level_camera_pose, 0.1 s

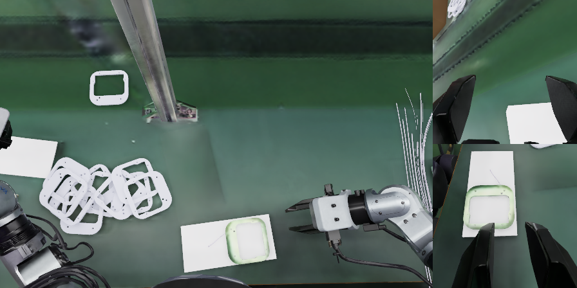R 159 589 19, -77 63 -11, -12 3 99, 25. L -421 587 208, -29 52 81, 74 65 -15, 63. Camera 700, 3 97 26, 100 -3 0
R540647255423563489488503599025 L395647302471552581574565485063

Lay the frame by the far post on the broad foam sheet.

R540647255423563489488503599026 L402656311476552582592539502064
